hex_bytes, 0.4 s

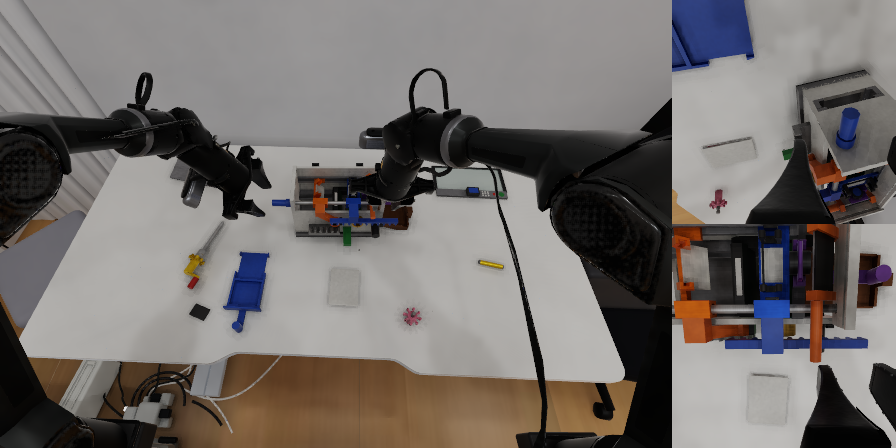R 94 515 382, -4 98 21, 100 4 2, 29. L -152 530 405, 38 91 14, 13 -20 97, 57. Camera 684, 0 84 54, 100 0 0

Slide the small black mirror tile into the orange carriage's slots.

792A237588A0889830B8185274480480B8DF99D6C3
